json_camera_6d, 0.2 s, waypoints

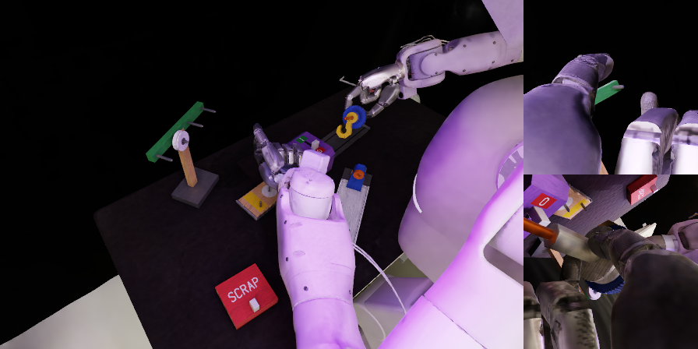R 263 -161 820, -37 90 24, 80 44 -41, 14, tips -52 -84 193, -48 -103 193, -28 -77 100, -9 -79 93, 10 -87 83. L -3 -97 677, -24 -95 20, 7 19 98, 40, tips -53 71 198, -51 120 198, -23 75 103, -3 77 97, 16 85 87. Camera 703, -1 -66 -75
{"right": {"position": [0.263, -0.161, 0.820], "rotation": [0.471, -0.037, 0.882, 0.801, 0.436, -0.409], "gripper": 0.014, "thumb": [-0.052, -0.084, 0.193], "index": [-0.048, -0.103, 0.193], "middle": [-0.028, -0.077, 0.100], "ring": [-0.009, -0.079, 0.093], "little": [0.010, -0.087, 0.083]}, "left": {"position": [-0.003, -0.097, 0.677], "rotation": [0.968, -0.251, -0.017, 0.066, 0.188, 0.980], "gripper": 0.040, "thumb": [-0.053, 0.071, 0.198], "index": [-0.051, 0.120, 0.198], "middle": [-0.023, 0.075, 0.103], "ring": [-0.003, 0.077, 0.097], "little": [0.016, 0.085, 0.087]}}

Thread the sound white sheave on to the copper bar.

{"right": {"position": [0.263, -0.161, 0.821], "rotation": [0.470, -0.037, 0.882, 0.801, 0.437, -0.409], "gripper": 0.000, "thumb": [-0.052, -0.084, 0.193], "index": [-0.047, -0.103, 0.193], "middle": [-0.028, -0.077, 0.100], "ring": [-0.009, -0.079, 0.093], "little": [0.010, -0.087, 0.083]}, "left": {"position": [-0.026, -0.097, 0.677], "rotation": [0.916, -0.390, -0.093, 0.154, 0.128, 0.980], "gripper": 0.043, "thumb": [-0.053, 0.072, 0.198], "index": [-0.051, 0.120, 0.198], "middle": [-0.023, 0.075, 0.103], "ring": [-0.003, 0.077, 0.097], "little": [0.016, 0.085, 0.087]}}
